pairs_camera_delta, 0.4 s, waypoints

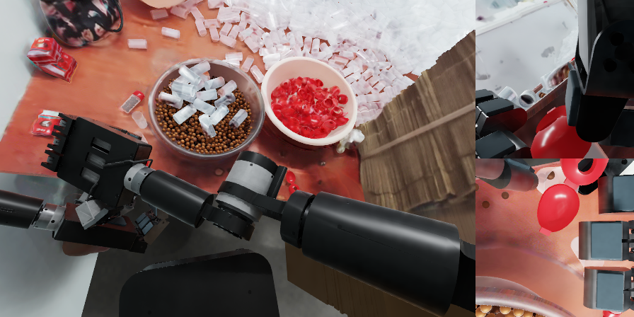R -242 34 459, 16 13 98, 47 86 -19, 21, tips -112 -67 130, -103 -103 125, -70 -110 124, -48 -130 118. L -221 40 494, 33 -91 27, 94 34 -2, 22, tips -110 68 129, -102 104 125, -71 113 124, -48 131 116. Camera 585, 13 -32 -94

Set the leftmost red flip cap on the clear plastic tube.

R: position x=-1 y=+1 z=+0 rotation rx=+0.3 ry=+0.6 rz=+0.4 grip=-1 thumb thumb_x=+0 thumb_y=+0 thumb_z=+0 index index_x=+0 index_y=+0 index_z=+0 middle middle_x=+0 middle_y=-1 middle_z=+0 | L: position x=+0 y=+1 z=+1 rotation rx=-0.2 ry=+0.1 rz=+0.0 grip=-1 thumb thumb_x=+0 thumb_y=-1 thumb_z=+0 index index_x=+0 index_y=+0 index_z=+1 middle middle_x=+0 middle_y=+0 middle_z=+0 ring ring_x=+0 ring_y=+0 ring_z=+0
